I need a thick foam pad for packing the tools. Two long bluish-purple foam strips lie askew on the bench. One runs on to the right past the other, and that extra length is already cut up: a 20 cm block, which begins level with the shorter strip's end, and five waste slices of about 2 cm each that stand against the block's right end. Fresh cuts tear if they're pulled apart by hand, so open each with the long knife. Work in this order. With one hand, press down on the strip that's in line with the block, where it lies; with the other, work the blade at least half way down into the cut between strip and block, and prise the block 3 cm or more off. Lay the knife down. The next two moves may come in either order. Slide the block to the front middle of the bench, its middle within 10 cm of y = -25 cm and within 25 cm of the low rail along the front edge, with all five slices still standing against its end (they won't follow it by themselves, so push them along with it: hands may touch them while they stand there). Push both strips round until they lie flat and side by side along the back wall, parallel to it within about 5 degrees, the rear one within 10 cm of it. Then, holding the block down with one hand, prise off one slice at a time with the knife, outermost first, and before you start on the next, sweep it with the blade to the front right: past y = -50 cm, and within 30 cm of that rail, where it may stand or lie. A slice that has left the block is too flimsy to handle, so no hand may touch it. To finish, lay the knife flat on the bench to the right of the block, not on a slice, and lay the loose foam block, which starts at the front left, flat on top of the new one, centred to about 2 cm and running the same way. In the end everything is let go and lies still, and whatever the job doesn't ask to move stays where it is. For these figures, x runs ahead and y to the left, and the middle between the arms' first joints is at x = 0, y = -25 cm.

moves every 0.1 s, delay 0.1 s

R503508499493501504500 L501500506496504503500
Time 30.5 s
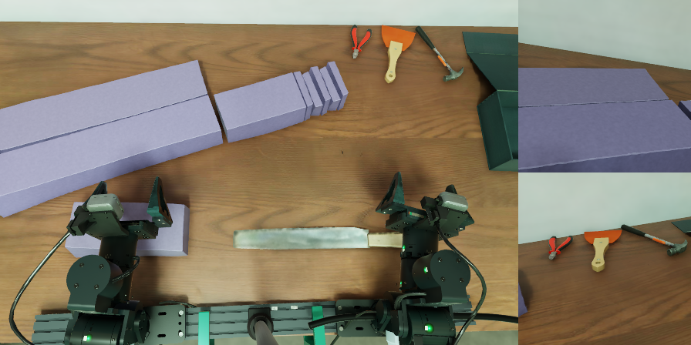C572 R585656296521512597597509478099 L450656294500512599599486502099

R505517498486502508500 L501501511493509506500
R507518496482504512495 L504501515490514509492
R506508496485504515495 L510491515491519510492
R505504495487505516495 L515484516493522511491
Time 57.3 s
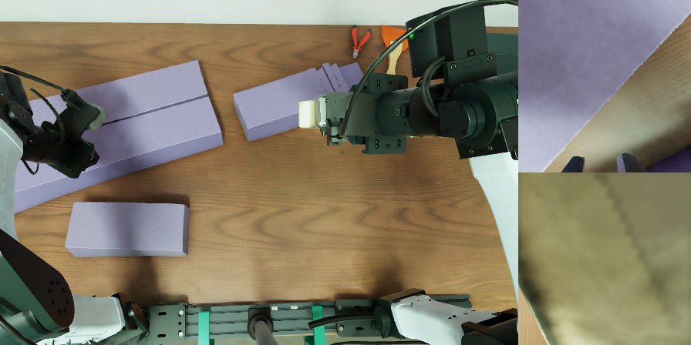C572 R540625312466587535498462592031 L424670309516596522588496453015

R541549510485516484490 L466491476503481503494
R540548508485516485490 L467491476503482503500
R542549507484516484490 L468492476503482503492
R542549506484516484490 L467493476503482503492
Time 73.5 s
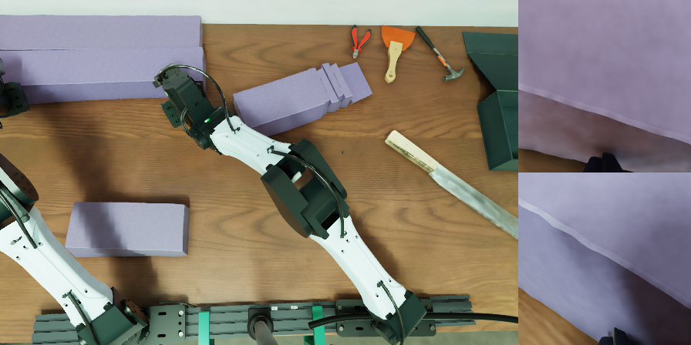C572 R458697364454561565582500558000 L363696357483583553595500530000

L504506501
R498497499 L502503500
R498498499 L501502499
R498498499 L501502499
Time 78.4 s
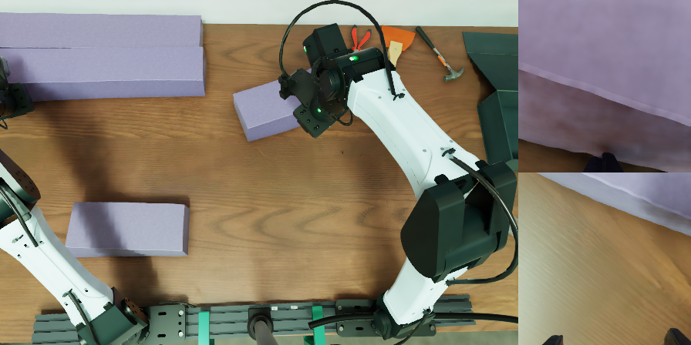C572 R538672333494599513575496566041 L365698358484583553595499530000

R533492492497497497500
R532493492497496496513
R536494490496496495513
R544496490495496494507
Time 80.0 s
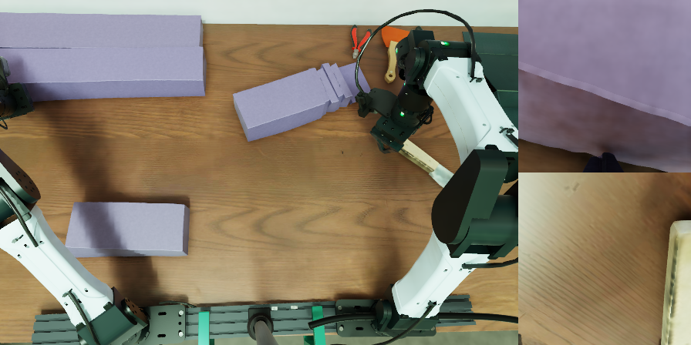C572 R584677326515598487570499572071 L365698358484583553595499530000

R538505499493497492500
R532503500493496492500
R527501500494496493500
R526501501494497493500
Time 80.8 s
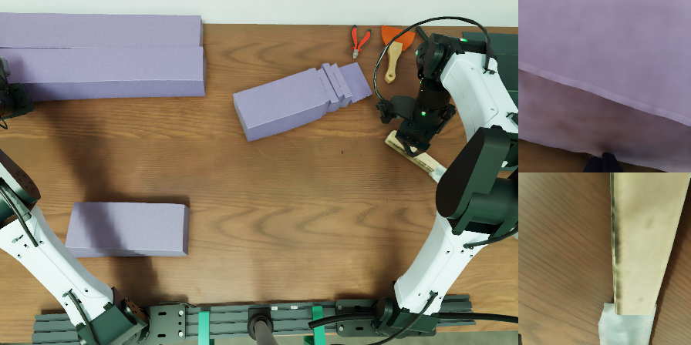C572 R600681326527593475567500575071 L365698358484583553595499530000

R515499500497498496500
R515499500497499496500
R515500500496499496500
R512500500497499497500
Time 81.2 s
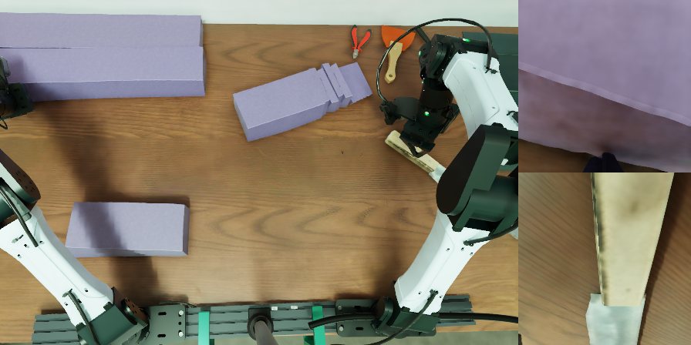C572 R603682326530592474566500575071 L365698358484583553595499530000

R509499500
R507497500
R506497500
R506497500
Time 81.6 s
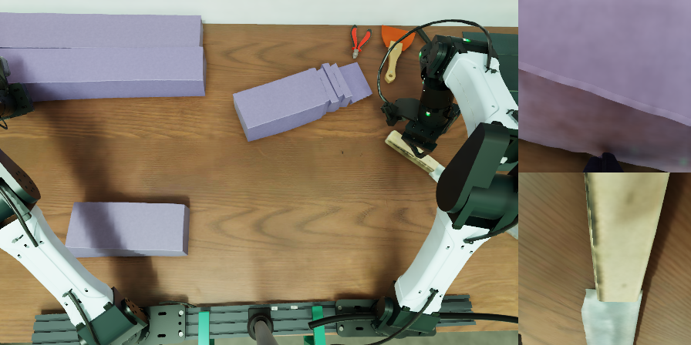C572 R605682326531591473565500576071 L365698358484583553595499530000

R506497500
R505498500
R503499500
hold
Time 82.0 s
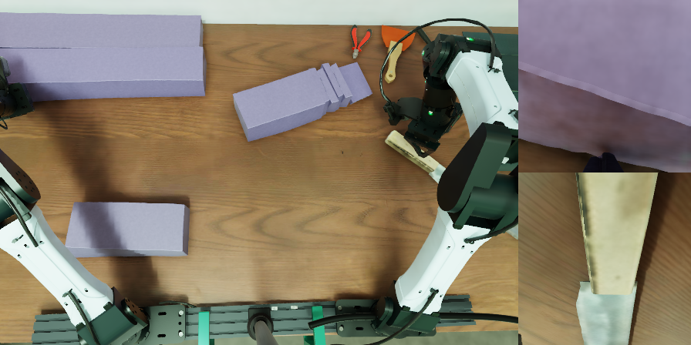C572 R606681326532591473565500576071 L365698358484583553595499530000

hold
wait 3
R504513497
R508525494500498500500
R506524491
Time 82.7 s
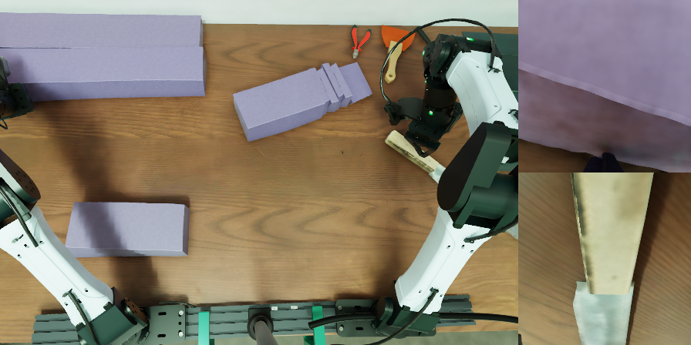C572 R607683326533591474565499576071 L365698358484583553595499530000

R506523485496497501500
R505522489498497501500
R506523488498497501500
R503516489498497500500
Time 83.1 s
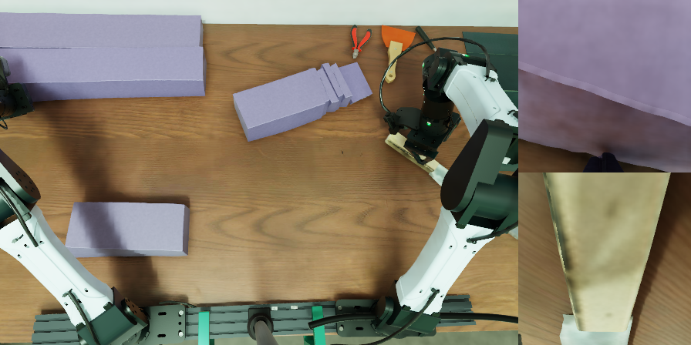C572 R610691324533591474563499577071 L365698358484583553595499530000

R502513490498497500500
R502513491
R502512491
R503511491
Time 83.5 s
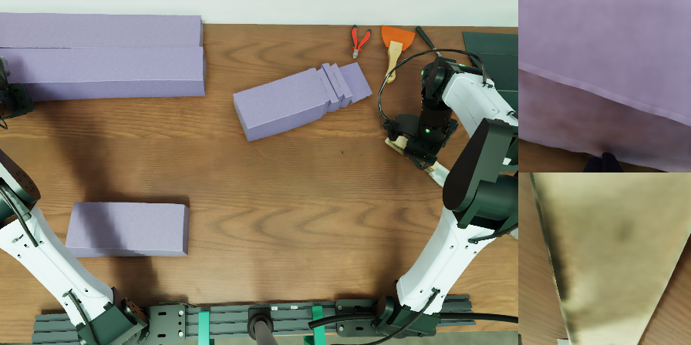C572 R611695323533591474562500579071 L365698358484583553595499530000

R502511491
R502512491498498501500
R501513491
R501512491
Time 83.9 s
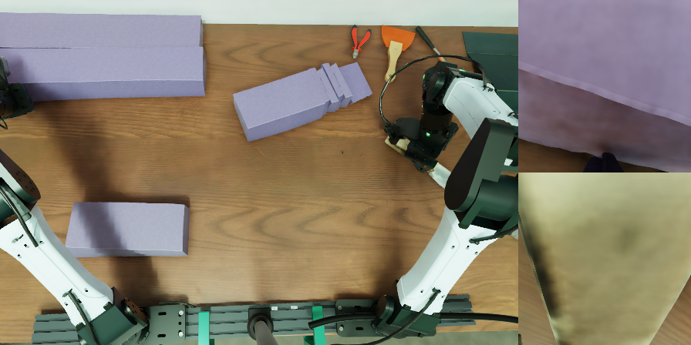C572 R612697322534591475561500579071 L365698358484583553595499530000

R499510491
R498508492
R498507493
R498506493
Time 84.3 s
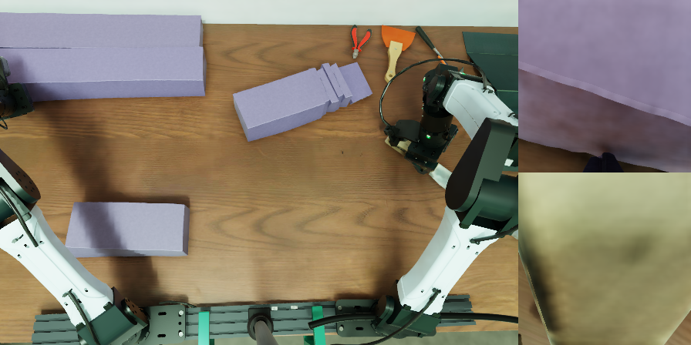C572 R613698322534591475560500580071 L365698358484583553595499530000

R498506493
R499505495
R499502498
R500501499
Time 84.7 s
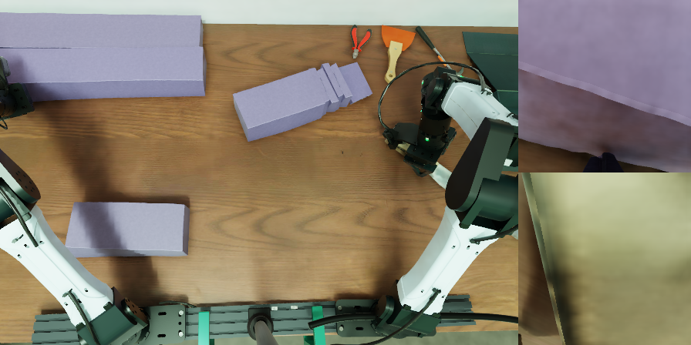C572 R612699320533590473560501580071 L365698358484583553595499530000

hold
hold
hold
hold
R500500500501500500460
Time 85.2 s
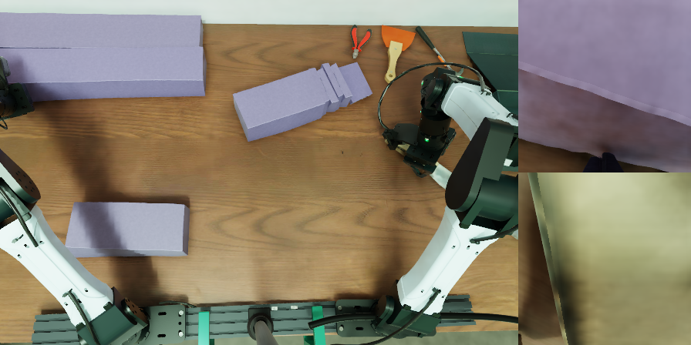C572 R612700320533590473560502580071 L365698358484583553595499530000

R500500500500500500460
R500499499500500500460
R500499500500500500468
R500499500500500500469
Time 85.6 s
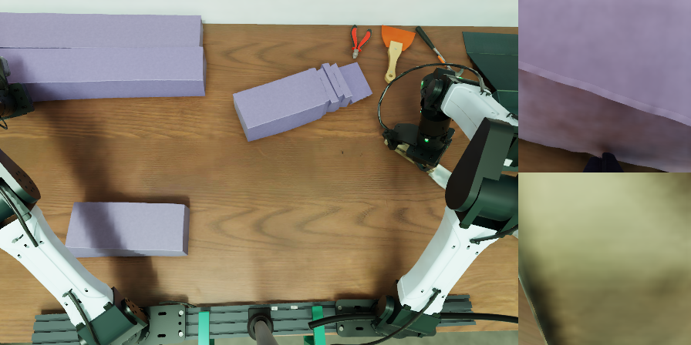C572 R612700320533591474560501580032 L365698358484583553595499530000

R500499500501500500469
R500499500500500500469
R500484500
R500469500
R501470503
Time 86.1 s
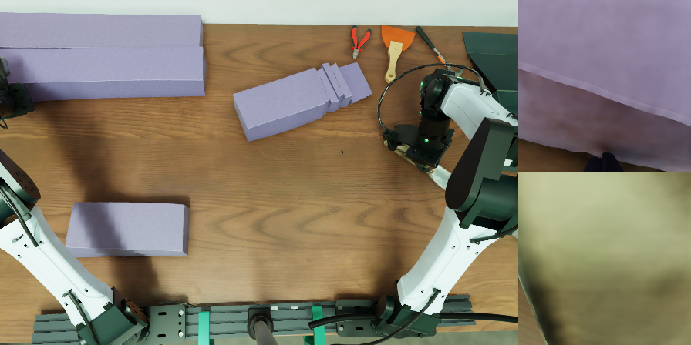C572 R612699318532590471560504580032 L365698358484583553595499530000

R504473514507500498490
R504477515508500497490
R503478513507500497490
R503478513507500498490
